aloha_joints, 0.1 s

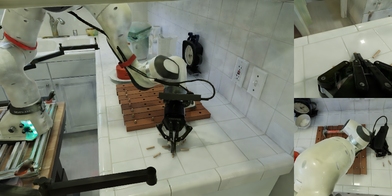R joints -13 35 -7 -105 -60 121 -48, 535 -363 15, -25 -75 -61, -95 31 0, 4. Camera 344 -796 500, 19 83 -52, 97 -23 0
[-0.219, 0.605, -0.118, -1.837, -1.047, 2.110, -0.846, 0.05]

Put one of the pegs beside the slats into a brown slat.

[-0.231, 0.530, -0.102, -1.874, -1.004, 2.104, -0.912, 0.00]
